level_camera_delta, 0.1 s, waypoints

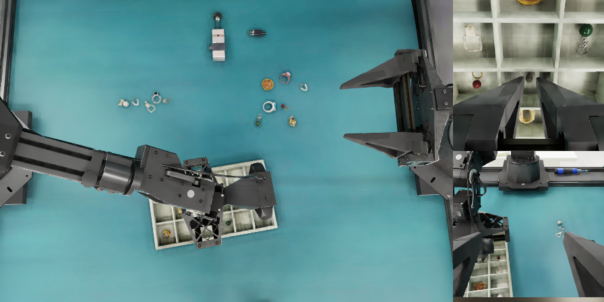R 169 521 161, -100 9 -1, -1 0 100, 64. L -45 768 47, -2 100 0, 17 0 -99, 9. Camera 794, 0 98 20, 100 0 0

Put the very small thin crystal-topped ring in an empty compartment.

R500500500500500500500 L504488499500500499499
